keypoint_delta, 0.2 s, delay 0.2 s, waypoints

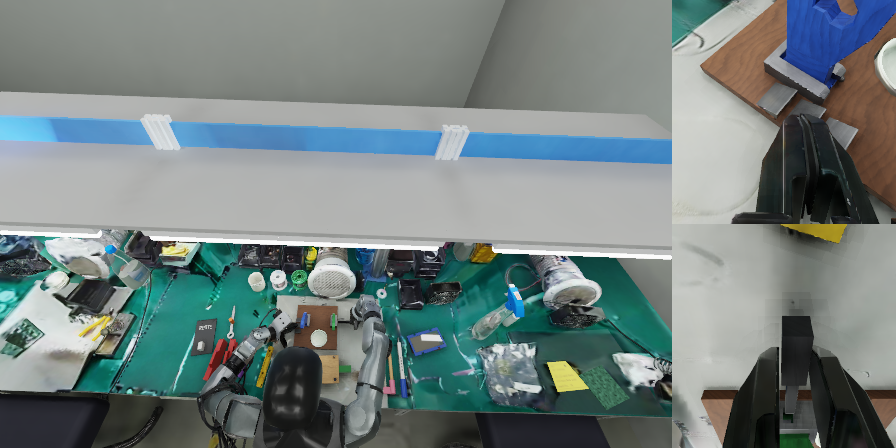R 93 1061 393, -18 98 0, -2 -1 -100, 14. L -136 1065 377, 68 56 47, 57 0 -82, 0. Camera 1090, 2 76 64, 100 -2 0

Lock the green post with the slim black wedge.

R499490507500500490501501517 L500502499499502498499502498
